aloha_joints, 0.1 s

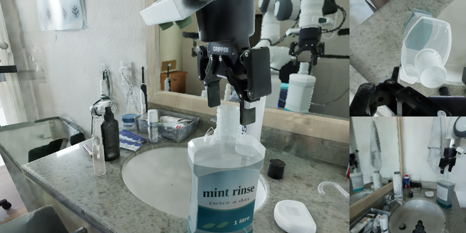R joints -14 -31 -10 -145 -6 121 3, 380 -172 249, 12 -5 -99, 39 92 0, 87. Camera 85 -356 363, 65 68 -33, 72 -69 0
[-0.238, -0.548, -0.166, -2.523, -0.111, 2.120, 0.049, 0.99]

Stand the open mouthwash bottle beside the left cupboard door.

[-0.241, -0.555, -0.165, -2.549, -0.113, 2.150, 0.058, 0.54]
